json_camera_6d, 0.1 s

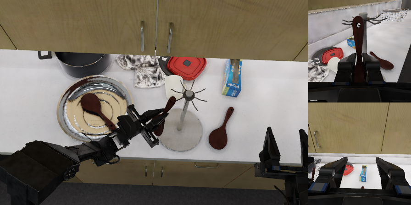R 300 69 598, 8 -92 39, 100 7 -4, 65. L 32 35 873, 81 -47 34, 57 77 -30, 13. Camera 1021, 2 -47 -88
{"right": {"position": [0.300, 0.069, 0.598], "rotation": [-0.006, -0.395, -0.919, 0.997, 0.071, -0.037], "gripper": 0.065}, "left": {"position": [0.032, 0.035, 0.873], "rotation": [0.117, -0.433, -0.894, 0.569, 0.767, -0.297], "gripper": 0.013}}

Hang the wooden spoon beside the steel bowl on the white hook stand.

{"right": {"position": [0.300, 0.069, 0.598], "rotation": [-0.005, -0.394, -0.919, 0.997, 0.071, -0.036], "gripper": 0.065}, "left": {"position": [0.041, 0.034, 0.878], "rotation": [0.055, -0.406, -0.912, 0.567, 0.765, -0.306], "gripper": 0.000}}
